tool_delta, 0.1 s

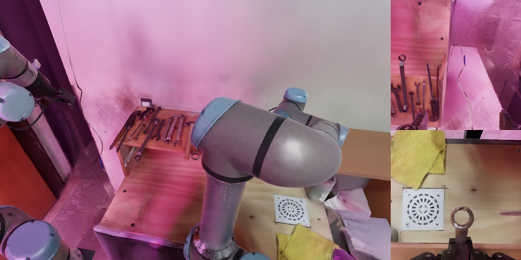R 344 725 687, 0 100 -4, -98 0 19, 14. L -471 453 687, 5 88 48, -99 -1 11, 88. Camera 1029, 0 63 77, 100 0 0

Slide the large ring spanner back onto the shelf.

R480495499500500499486
